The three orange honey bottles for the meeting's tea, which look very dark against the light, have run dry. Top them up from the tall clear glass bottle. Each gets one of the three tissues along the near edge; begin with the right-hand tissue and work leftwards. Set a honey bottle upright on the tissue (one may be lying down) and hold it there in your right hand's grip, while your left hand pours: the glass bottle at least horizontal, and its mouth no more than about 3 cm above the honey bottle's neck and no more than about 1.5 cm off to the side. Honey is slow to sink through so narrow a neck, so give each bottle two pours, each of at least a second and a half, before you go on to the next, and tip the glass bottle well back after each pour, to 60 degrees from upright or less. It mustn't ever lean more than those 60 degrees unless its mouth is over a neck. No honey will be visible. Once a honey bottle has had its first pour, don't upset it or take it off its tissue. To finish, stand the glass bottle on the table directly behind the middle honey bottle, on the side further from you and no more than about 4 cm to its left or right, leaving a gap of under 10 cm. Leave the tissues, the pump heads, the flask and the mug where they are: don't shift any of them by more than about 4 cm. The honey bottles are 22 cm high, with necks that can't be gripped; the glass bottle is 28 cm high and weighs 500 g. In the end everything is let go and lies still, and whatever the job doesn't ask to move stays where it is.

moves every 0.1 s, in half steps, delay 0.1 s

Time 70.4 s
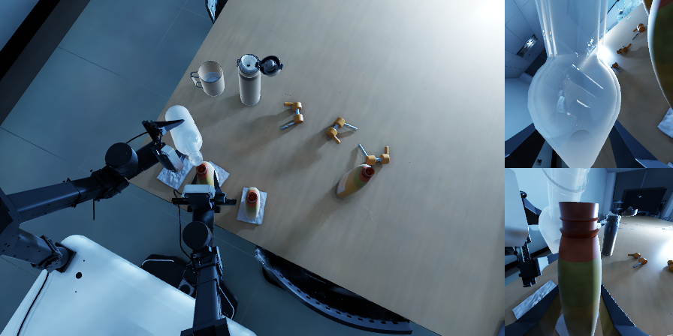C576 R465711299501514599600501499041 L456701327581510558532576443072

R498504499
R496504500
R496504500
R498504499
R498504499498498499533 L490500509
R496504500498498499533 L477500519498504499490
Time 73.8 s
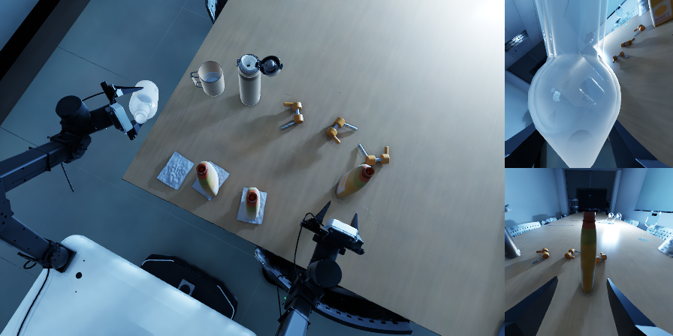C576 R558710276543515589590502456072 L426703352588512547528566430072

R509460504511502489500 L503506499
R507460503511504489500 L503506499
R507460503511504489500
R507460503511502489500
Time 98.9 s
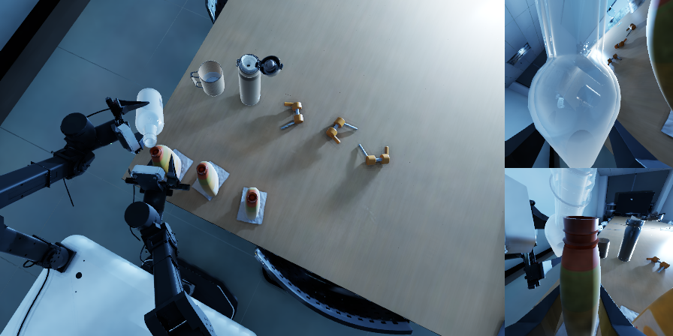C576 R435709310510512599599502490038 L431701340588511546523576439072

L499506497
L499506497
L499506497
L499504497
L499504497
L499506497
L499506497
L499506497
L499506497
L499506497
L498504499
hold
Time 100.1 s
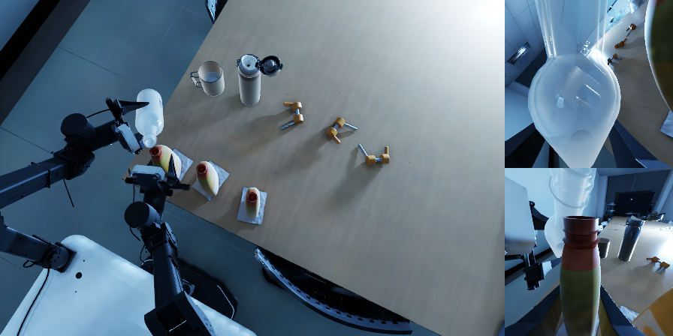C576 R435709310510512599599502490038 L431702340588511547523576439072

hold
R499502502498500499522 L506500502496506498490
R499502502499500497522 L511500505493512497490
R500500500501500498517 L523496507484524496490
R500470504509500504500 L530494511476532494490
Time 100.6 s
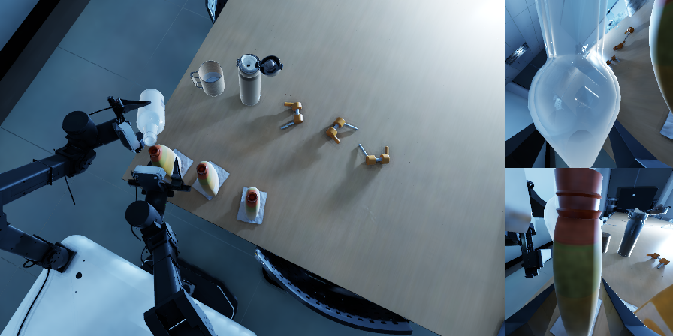C576 R435716309510519598599497490058 L433702342591511541520573435072

R498452488514500508500 L536496507471534496490
R495452470514500508500 L538502503468536498490
R492442438516500509500 L541502500468536499490
R490434415518500510500 L543502496467536501490
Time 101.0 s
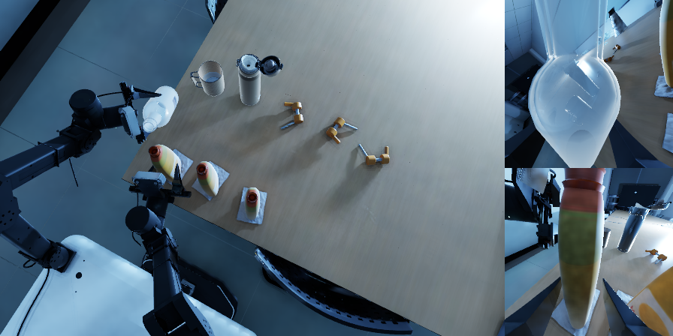C576 R434717302510520598600496491058 L441701346597513520508561421072

R490434420517502511500 L546500493464536502490
R494440432515502511500 L550500489462538502490
R498448454515504511500 L558502486462538503490
R498450469515502511500 L564502482461538505490
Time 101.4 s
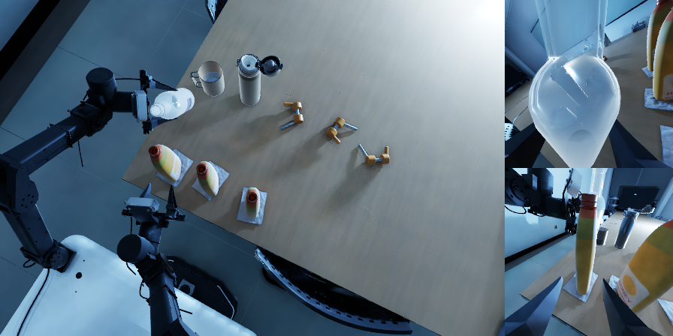C576 R433714287510518598600496491058 L452701348599516499492546411072

R498452488515502511500 L579504468459536504490
R500452500515502511500 L588504457458534506490
R500454504513502510500 L590500440457532508490
R500456506513502510500 L587494428457528510490
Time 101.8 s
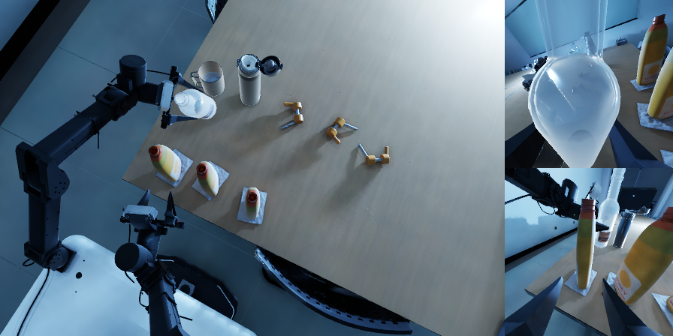C576 R433713285510518598599496491058 L470704345596518480475528407072

R500456506513500510500 L579494421457526510490
R500456506513500510500 L574496418459524511490
R500456506513500510500 L553512431464520509490
R500456506513500510500 L534526445470516509490
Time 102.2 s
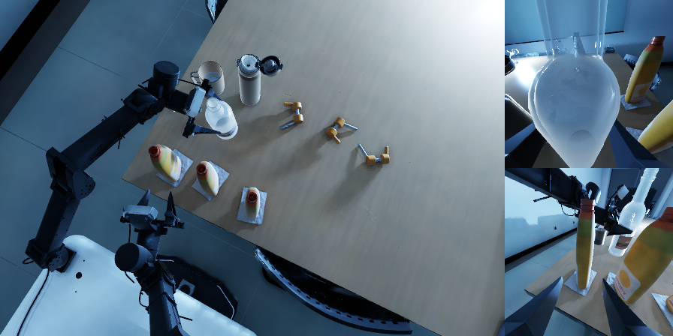C576 R433713285510518598599496491058 L488707332592518466464506407072

R500456506513500510500 L512528466479512504490
R500456506513500510500 L500522480486508503490
R498466506509500508500 L493516486489508500490
R498480504505500504500 L493516486492508499490
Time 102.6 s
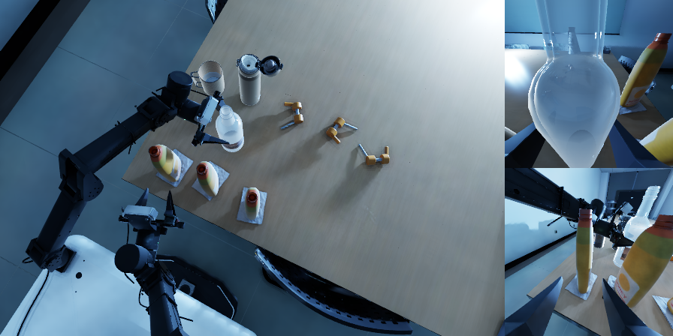C576 R433708285510514599600500490058 L489713330591519464463502407072

R499490502 L494518484491508501490
R499492502 L494518484491508501490
R499494502 L494514484491508501490
R499494502 L493512486490506502490
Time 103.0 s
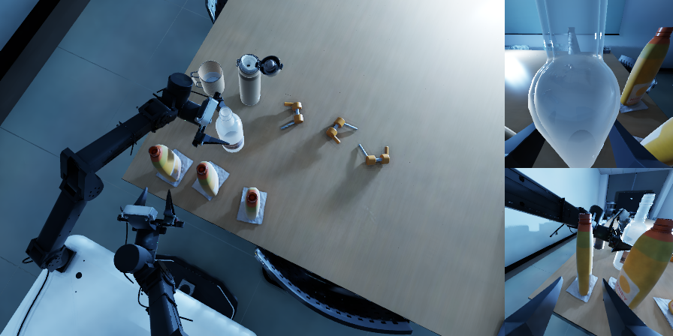C576 R433708285510513599600500490058 L489714330591517463462503407072

R499494502 L493512486490506504490
R499494502 L493512486490506504490
R499494502 L493514486489506506490
R499496502 L493512486490506504490
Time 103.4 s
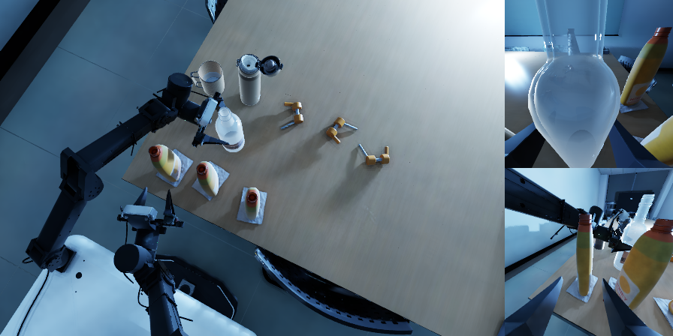C576 R433708285510513599600501490058 L489714330591517463462504408072

L493512486490506504490
L493512486490504504490
L493512486489504506490
L495514487489504506490
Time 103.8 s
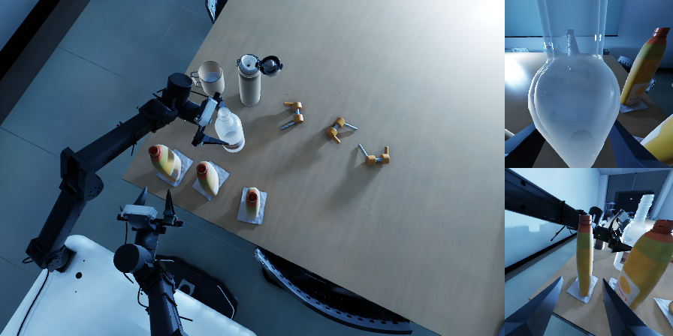C576 R433708286510513599600501490058 L489714330591516463462504408072

L495514487488504508490
L495514487489504506490
L495514487489504506490
L495512487489504506490
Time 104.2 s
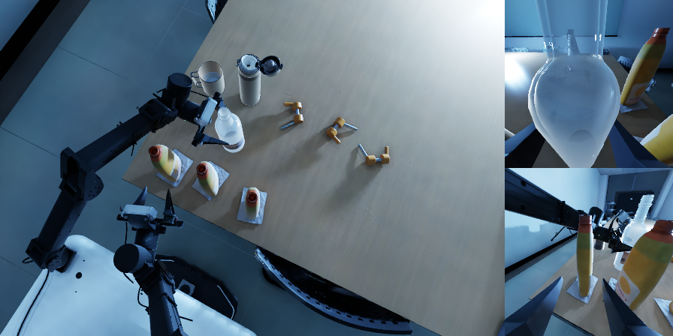C576 R433708286510513599600501490058 L489714330591516463462504408072

L495514487489504506490
L495514487489504506490
L495512487489504506490
L495514487489504506490
L495514487489504506490
L495512487489504506490
L495514487489504506490
L495512487491504507490
L495512487491504507490
L495514487489504506490
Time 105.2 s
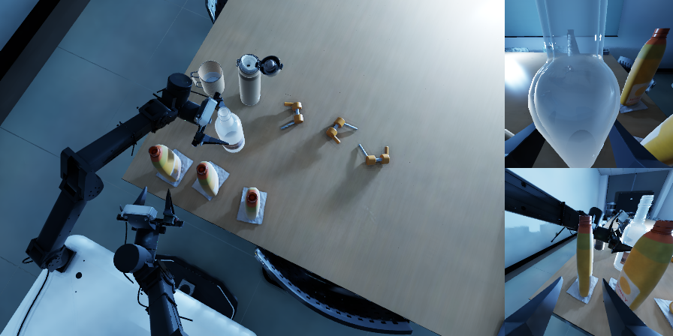C576 R433707286510513599600501490058 L489714330591516463462504408072

L494514489489504506490
L495512487489504506490
L495514487489504506514
L495514487489504506514
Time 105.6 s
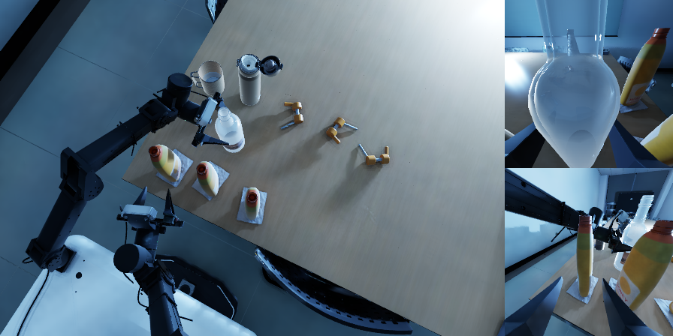C576 R433707286510513599600501490058 L489713330591516463462504408078

L494514489489504506511
L493516486488504508500
L493516486488504508500
L493516486488504508500
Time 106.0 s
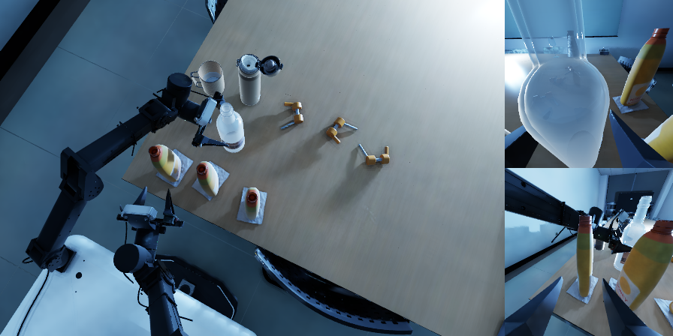C576 R433707286510513599600501490058 L489713330592515463462505408084

L493516486487504510500
L493516486487504510500
L493518486488504508500
L480518491486504507500
L466516499486504507500
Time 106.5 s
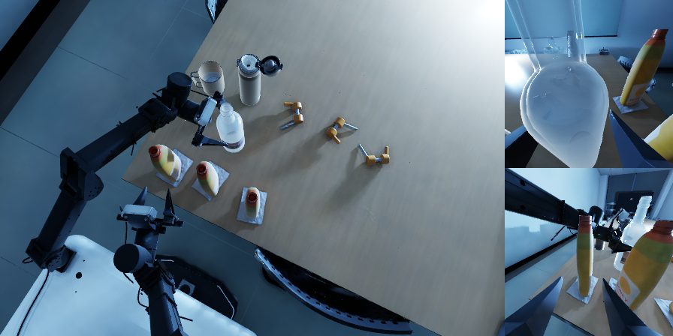C576 R433707286510513599600501490058 L489713330591516463461506408084

L444506509487502510500
L425496518488498508500
L432470521489488506500
L447448523491478505500
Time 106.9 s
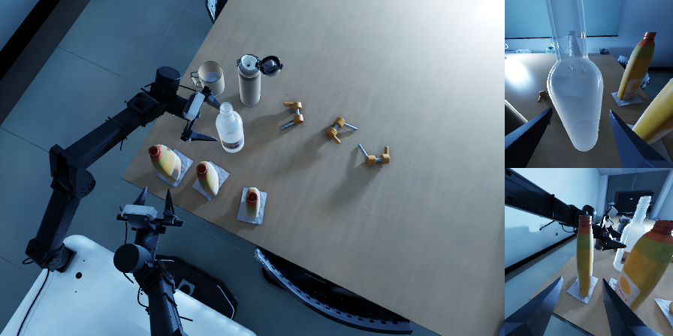C576 R433707286510513599600501490058 L478709336593516466465506406085

L472440514493468506500
L486444512492462508500
L498458506489458506500
L503468499487456505500
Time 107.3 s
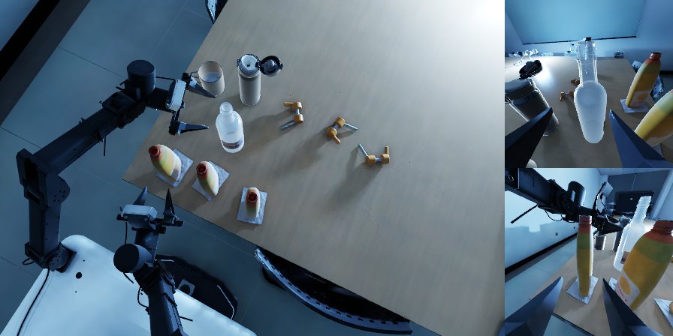C576 R433707286510513599600501490058 L474694339598515489487510401085

L506476496485460505500
L503482497485464505500
L498498499485474505500
L497510501486480507500
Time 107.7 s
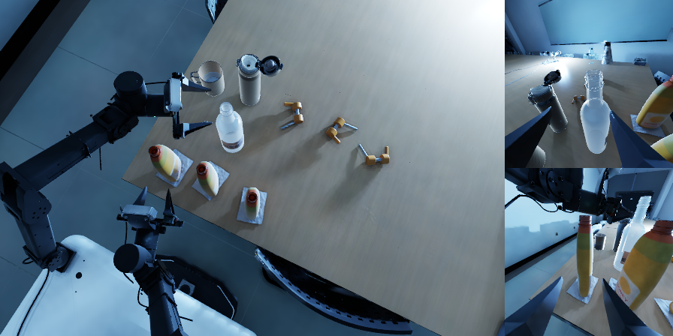C576 R433707286510513599600501490058 L474685339599512510509509401085

L497522501485488509500
L496530498487494510500
L497532497487498510500
L497532497488500508500
